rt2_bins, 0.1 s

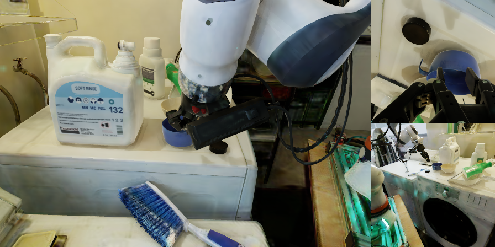R 494 292 88, 25 -51 -82, 68 69 -22, 34. Camera 336 723 339, 34 -81 -47, -91 -41 5

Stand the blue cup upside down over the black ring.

0 135 130 129 120 118 122 167
